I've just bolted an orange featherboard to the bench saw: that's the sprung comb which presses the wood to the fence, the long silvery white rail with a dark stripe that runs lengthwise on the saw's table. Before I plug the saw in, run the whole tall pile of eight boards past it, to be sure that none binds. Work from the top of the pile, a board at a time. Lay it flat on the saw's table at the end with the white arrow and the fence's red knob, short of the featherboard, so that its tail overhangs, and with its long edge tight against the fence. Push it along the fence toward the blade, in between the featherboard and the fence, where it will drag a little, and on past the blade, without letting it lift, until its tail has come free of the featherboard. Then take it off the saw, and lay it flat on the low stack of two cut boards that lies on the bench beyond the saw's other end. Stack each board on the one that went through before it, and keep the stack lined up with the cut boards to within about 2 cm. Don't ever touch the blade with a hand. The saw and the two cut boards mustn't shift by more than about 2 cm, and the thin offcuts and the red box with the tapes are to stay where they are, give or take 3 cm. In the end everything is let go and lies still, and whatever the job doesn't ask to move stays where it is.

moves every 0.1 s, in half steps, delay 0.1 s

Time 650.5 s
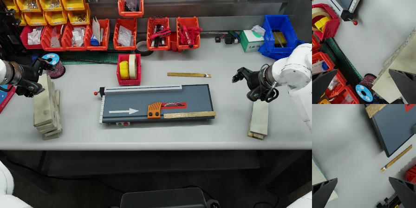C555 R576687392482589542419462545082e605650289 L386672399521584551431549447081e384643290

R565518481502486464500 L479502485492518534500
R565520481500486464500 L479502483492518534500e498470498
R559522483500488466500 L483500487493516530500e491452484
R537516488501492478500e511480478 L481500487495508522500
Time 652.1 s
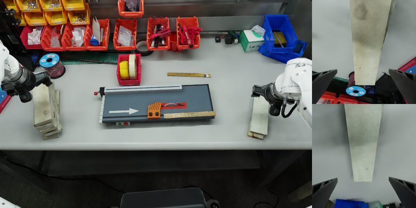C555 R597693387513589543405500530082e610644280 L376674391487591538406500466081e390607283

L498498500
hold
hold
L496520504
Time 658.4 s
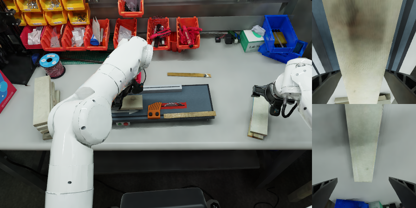C555 R597693387513589543405500530082e610643280 L444702390459591500501500400060e449615317

L496520498
L498508500500498500521
L498506498500498500521e510498498
L498504498500500500518e510498498
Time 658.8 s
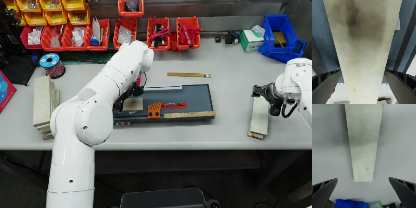C555 R597693387513589543405500530082e610643280 L444704389460592499502500400078e449616317

L492500502
L496500500
L496502500
L498504498
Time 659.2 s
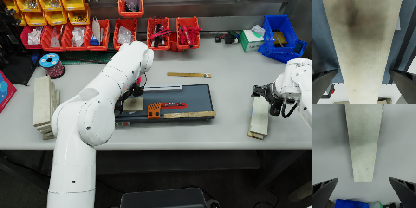C555 R597693387513589543405500530082e610643280 L444704390459591500501501400080e449614316

L500496502514498501500
L504488506528498499500
L508482504532502499500
L512482505532502499500
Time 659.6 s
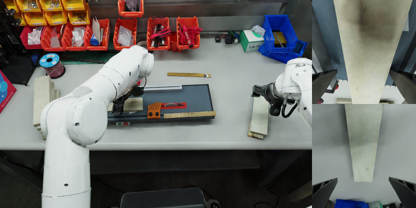C555 R597693387513589543405500530082e610643280 L444702392459589518502521402081e445607313

L509488514524502501500
L505492522514502501500
L501496524510500498500
L501498520508500498500
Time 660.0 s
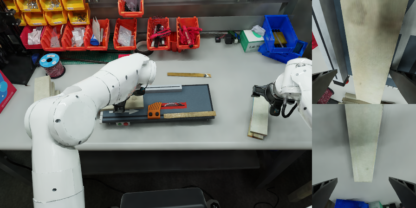C555 R597693387513589543405500530082e610643280 L445700396459587527501531405081e442604311

L501500516e512500501
L501500516504500500500e516500501
L497496518506500502500
L497496516506500500500
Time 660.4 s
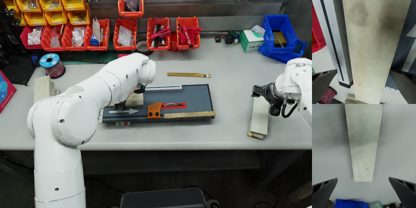C555 R597693387513589543405500530082e610643280 L445700399459586530502534406081e443604312

L499500514
L499500512
L500500510
L500498510
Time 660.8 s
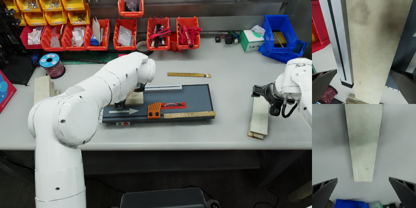C555 R597693387513589543405500530082e610643280 L445701400459586530503534406081e443604312

L500498510
L500498510
L500498510
L500498510
L500498510
L492496494
L485494479504504498500
L457492480503504488500
L438496489501508480500
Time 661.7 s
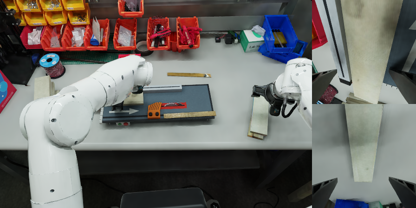C555 R597693387513589543405500530082e610643280 L441700397463587533501535407081e437602309

L444496497501504484500
L444498497501504484500
L440498499501508480500
L426496497501506480500
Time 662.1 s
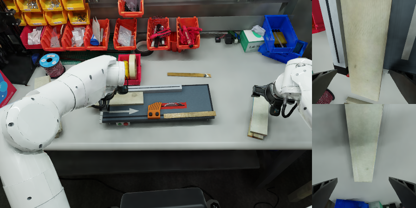C555 R597693387513589543405500530082e610643280 L429700397477591534501536407081e421600304

L428498497501506480500
L426498499501506478500
L428498499501506480500
L441496515501504484500
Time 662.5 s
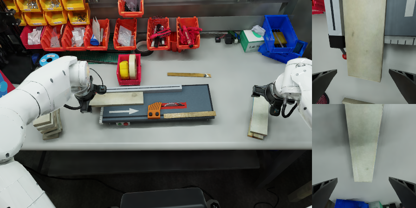C555 R597693387513589543405500530082e610643280 L415700397495593536501536407081e408603299

L451498530501504486500
L476502543500500492500
L498504550
L538502536
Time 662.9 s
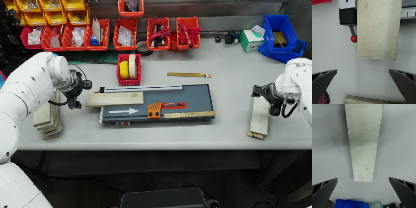C555 R597693387513589543405500530082e610643280 L411700405499593536502536407081e407606301

L553502514
L562502505
L566502503e514502509
L574502501e514502511
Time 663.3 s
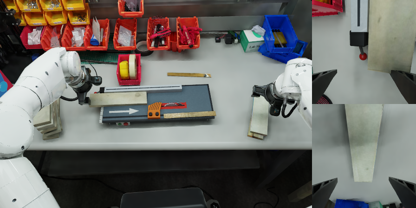C555 R597693387513589543405500530082e610643280 L421700407499593536502536407081e411607304

L582502500
L562502501500504498500
L568502501500506496500
L582502500500504496500
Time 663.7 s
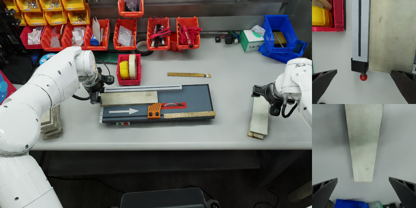C555 R597693387513589543405500530082e610643280 L432700407499593536502536407081e415607306

L574504499
L572504499498504496500
L578502500498504496500
L572502499
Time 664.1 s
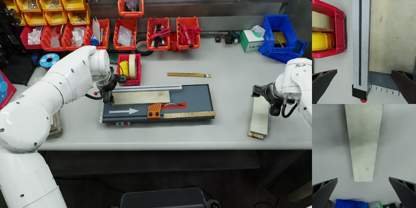C555 R597693387513589543405500530082e610643280 L445700407501593536502536407081e419607308

L572502499500504496500e517510513
L576502500e519512513
L576502498500504494500
L576500500
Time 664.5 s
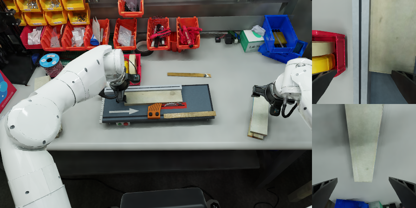C555 R597693387513589543405500530082e610643280 L458700407503593536501536407081e424609311

L576500500
L574500499500504496500
L572502499
L576502500500502496500
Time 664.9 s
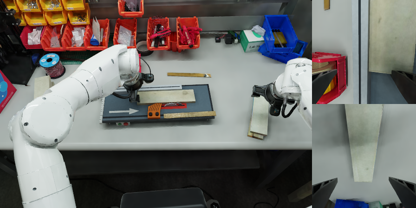C555 R597693387513589543405500530082e610643280 L470700408504593536502536407081e430610313

L574500499
L570500499498502496500
L576500500
L572502497500504496500
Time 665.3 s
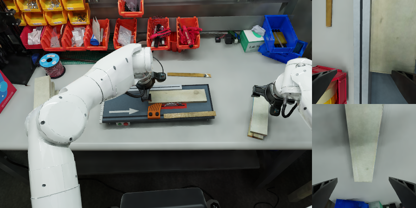C555 R597693387513589543405500530082e610643280 L483700408506593536502536407081e438612315

L572502499500504496500e532520509
L576500502
L570500497500502494500
L544500496
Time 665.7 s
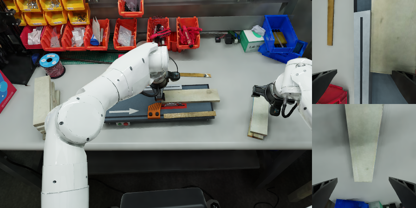C555 R597693387513589543405500530082e610643280 L497700408509593536501536407081e445615317

L522502501
L506490498
L486478495
L476448501
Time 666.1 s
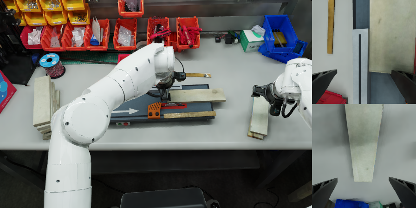C555 R597693387513589543405500530082e610643280 L498699407510593536501536407081e446615317

L478426503
L488448505
L494478506
hold
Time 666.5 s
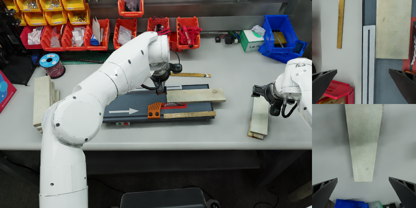C555 R597693387513589543405500530082e610643280 L495690408510593536502536407081e444610315

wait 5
R480498505502484500500 L476496497500506504500
R460498508502466498500 L454494494500514506500
R456498506500464498500 L434490493500518510500
R460498506500470500500 L428490491499518512500
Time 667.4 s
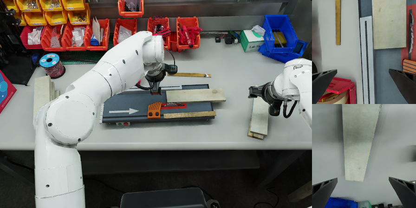C555 R590693388505589545401500512082e610641280 L487689406509593535492536407081e439608313

R476492505500476498500 L440492491502514510500
R478490507500474496500e494424496 L440492491502516508500
R472490509502470496500 L436490489500520510500
R476490507502474496500 L436490491500516510500
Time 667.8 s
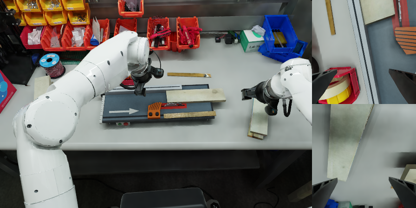C555 R583693390497589546400500492082e609630279 L474687405506594534477535409081e431604310

R474492505500474498500e488458505 L438490491502516510500
R468494507500472498500 L432492491502518510500e453494482
R476494507500476498500 L438492491500516508500e457498486
R470496507500476498500 L444492489500516506500
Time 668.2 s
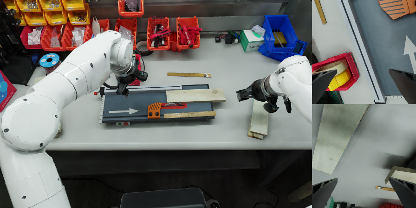C555 R577692391488588545404501471082e607622281 L460685403504594534462533414081e423602306

R466498506500472498500e483468517 L438488489500518510500
R466498508500474500500e479462517 L438490491500516510500
R476498507500476496500 L440492491502516510500
R472498507500472498500 L432492491502518510500
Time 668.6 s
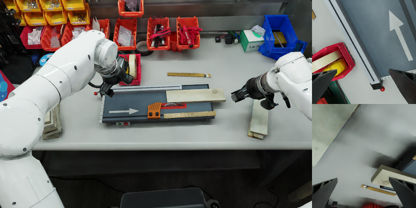C555 R571691392481588543410502456082e604618284 L449683401502594534450531419081e417601303

R470498507500476498500 L438492491500516508500
R474500507500476498500e473466523 L438492493500516508500
R466500506500472498500e467464528 L434492491500518510500
R480500507500476496500 L438492491502516510500
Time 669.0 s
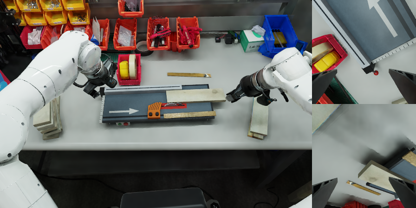C555 R563691393472588538423502437082e599614289 L434682399499594534437526427081e410601298

R474500507500474498500 L440494491502516510500e463510480
R468502507500472498500 L434494491500518510500e461514480
R470502507500476496500 L444496491500516506500
R470502507500476496500 L442496491502516508500
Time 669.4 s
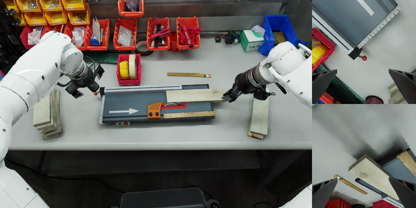C555 R557690394467588533434503425082e595611293 L423681398497594535427522435081e404602295

R466500508500472498500 L434496491502518510500
R470500509500474498500 L440498491500516508500
R470502509500474498500 L438498491500516508500
R464502508500472498500 L432494493502518510500
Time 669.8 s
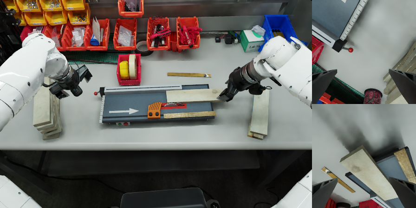C555 R551690396461588526450504413082e590611299 L410680396495593536418517446081e399603291

R468502509500476498500 L436496493502514508500
R468502509500474500500 L440498493502516508500
R464502508500472500500 L432498491502518510500
R468502509500476498500 L438498491500514508500
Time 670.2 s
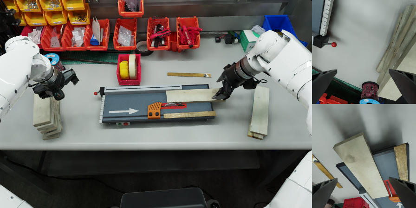C555 R544690397457588518468504405082e583612306 L396680394493592537410510457081e394605287

R468502509500474498500 L440498493500514508500
R468502509500474498500 L442500493502516508500e475524487
R470504509502478498500 L448502492500514506500e477524487
R480502505502486498500 L468502495500510502500
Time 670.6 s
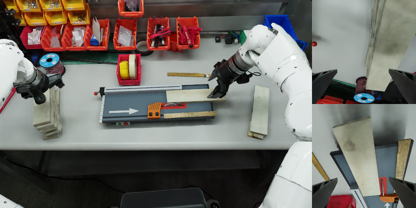C555 R538690398455589511485505401082e576615312 L384679392491592538406504467081e390609284

R482502503500488500500 L476500499500506502500
R482500505500486500500 L476502497500506502500
R482502505500488500500 L476502497500506502500
R482502503500490500500 L478502497500506504500
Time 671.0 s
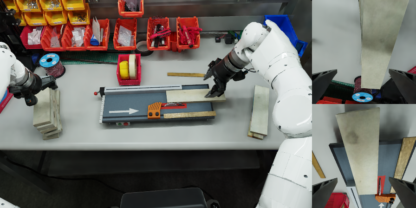C555 R535690399455589507494505400082e572618316 L380680392492592539404504472081e389610283

R484502503500492500500 L478498497500504506500
R486500503500492500500 L484498497
R486500501500492500500 L484498497500504502500
R486500501500492500500 L484496497500506504500
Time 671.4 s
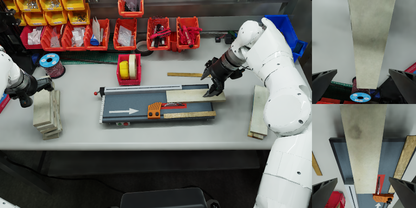C555 R533690399455589505499505400082e568620318 L376680392492591540403502476081e390607283

R488500501500494500500 L484498497
R492500502 L492498500
R494500500
R494500500
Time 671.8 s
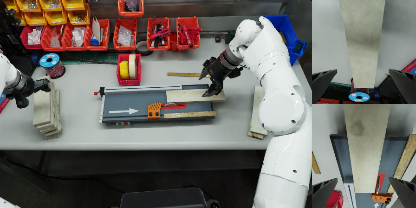C555 R533690399455589504502505400082e567621319 L374680391491591539403500477081e391606283

R494500500
R494500500
hold
hold
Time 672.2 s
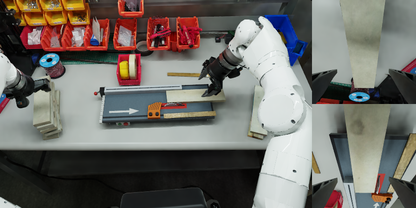C555 R532690399455589504502505400082e566621319 L374680391491591539403500477081e391606283

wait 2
R492518500 L500516506
R486534497 L497534514
R482552493 L497554516500498500500
R486558495 L497562516e513508527
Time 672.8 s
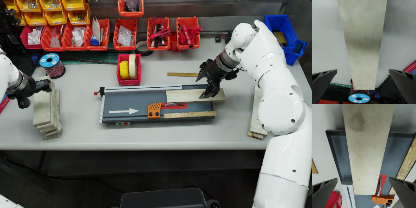C555 R529696399454589504502506400082e567622319 L374685394490591540403500476081e391607285

R496550496 L500552506e515500521
R502538496 L496540496
R506522498 L498524496
R506516498 L502516498
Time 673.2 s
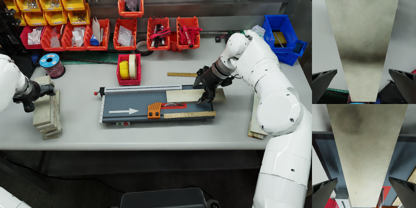C555 R527703399454589503502505400082e567624320 L374692395490591540403500476081e393608288

R506508500500500500460 L502510500498498500460
R506506500500500500460 L500506500500498500460e508494504
R506502500500502500460 L500504500500500500460
R506500502500502498460 L500504498500500500460
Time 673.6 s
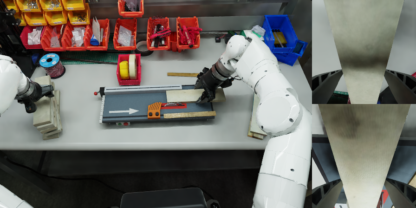C555 R527704399454589503503505400061e567625320 L374693395490591540403500475061e394608289

R506500502500502498460 L500504498498500500460
R506500502500500500460 L500504498498500500460
R504500502
hold
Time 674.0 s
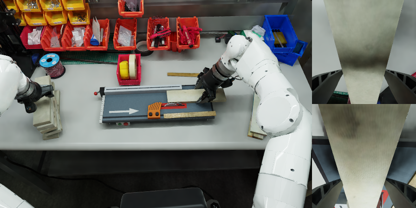C555 R528704399454589503503505400061e567625320 L374693395490591540403500475061e394607289

R500482502 L500490498
R500464502 L500476498
R500436502 L500460500
R498420502 L500446506
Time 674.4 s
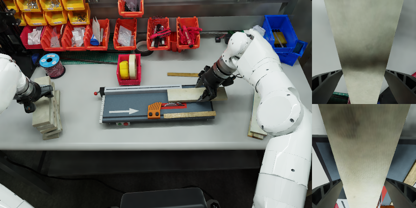C555 R529698398455589503502504400061e567623319 L374690394490592538403500475061e395606289

R494434504 L500460506e518476499
R494458504 L500480508e518478503
R494474498 L494492502
R496478500 L496492502
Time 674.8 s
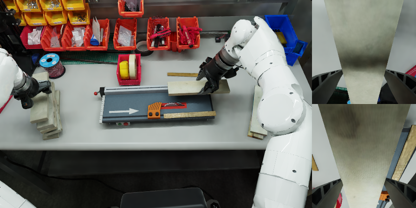C555 R529689399455589504502505400061e566620319 L374686394490592538403499475061e397603289

R496480500 L502490504
R494482500 L502492504
R494480498 L502494504e518484505
R494480498 L500496502e522482507
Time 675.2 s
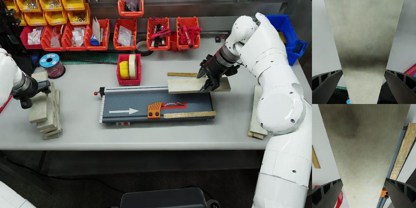C555 R529686399455589503502505400061e565619319 L375686395491592539403501476061e397603289

R496488500 L492498498
R496494500
R494496498e494492500
R494498498e494492498
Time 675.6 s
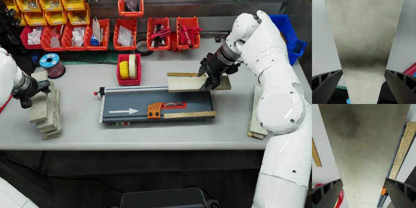C555 R528685399453588504502505400061e565619319 L373685394489591539403499475061e399601289

hold
hold
R498498498
hold
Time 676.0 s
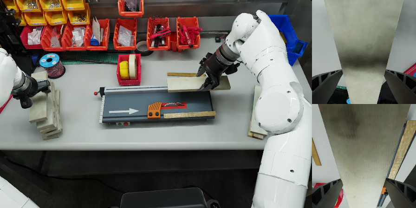C555 R528685399454589503502505400061e564618319 L374685394490591539403500475061e399601290

hold
hold
hold
R518498497500516500490 L526500499500486500490
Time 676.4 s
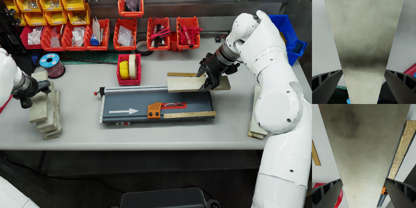C555 R528685399454589503502505400061e566617317 L374685394490591539403500475061e401600290

R536500494500532500490 L550500498500472500490
R553498486498536500490 L566498493500470502490
R553498484498536502490 L564500491500466502490
R551498488500536502490 L569502489498466502490
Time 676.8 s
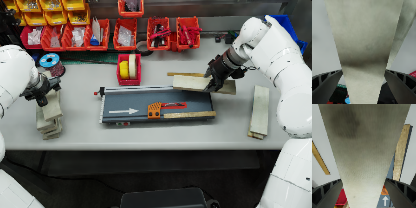C555 R537685398456589514477505403061e575610310 L386685394482591537412502452061e408595291

R551498488500536502490 L568502491498466502490
R549498488500536502490 L570500493498466502490
R549498488500538502490 L570500495498466502490
R547498486498538502490 L572504495498466502490
